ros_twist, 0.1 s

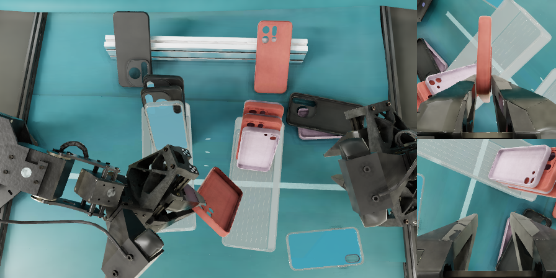R -38 -202 263, 8 46 -88, 92 30 24, 29. L -101 4 251, -5 -68 -73, -58 62 -54, 11. Camera -158 -31 790, 28 3 -96, 4 -100 -2

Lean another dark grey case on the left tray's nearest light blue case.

right_twist: {linear: {x: 0.106, y: -0.066, z: -0.043}, angular: {x: -0.22, y: 0.08, z: -0.22}}
right_gripper: {position: 0.029}
left_twist: {linear: {x: 0.034, y: -0.034, z: -0.006}, angular: {x: 0.05, y: 0.33, z: 0.28}}
left_gripper: {position: 0.000}
